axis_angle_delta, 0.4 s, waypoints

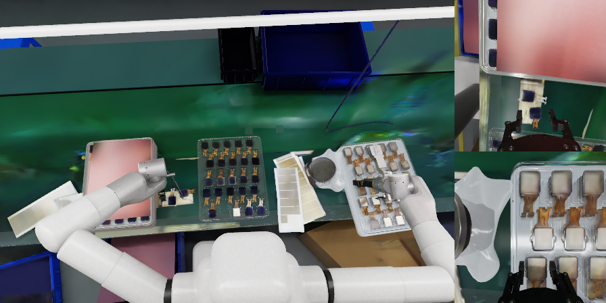R 372 -531 72, 36 3 -93, 8 -100 0, 42. L 362 294 122, -1 9 -100, 98 19 0, 46. Camera 48 57 1271, 38 -2 -93, -5 -100 0

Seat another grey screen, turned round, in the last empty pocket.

right position: 0.1 0.0 0.0; rotation: -0.15 -0.99 -0.02 0.2; gripper: 4.2
left position: 0.0 0.0 0.0; rotation: -0.58 0.44 0.69 0.1; gripper: 4.6
